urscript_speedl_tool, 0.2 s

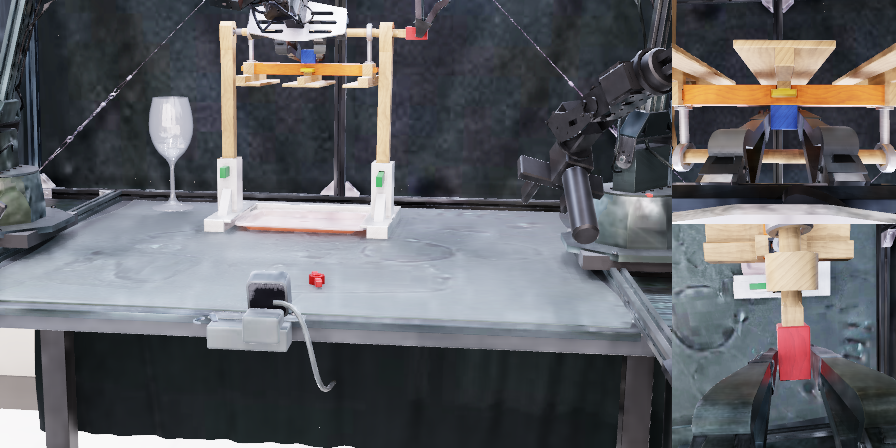R 133 -4 1605, -34 94 9, 16 -3 99, 19. L -44 36 1625, 16 44 88, -98 0 18, 24. Camera 321, 0 19 98, 100 -1 0

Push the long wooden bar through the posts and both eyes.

speedl(in_tool([0.010, 0.000, 0.004, 0.01, 0.01, 0.01]), a=5) # right
rq_move(255) # right
speedl(in_tool([0.001, 0.000, 0.007, 0.00, 0.00, 0.00]), a=5) # left
rq_move(255) # left
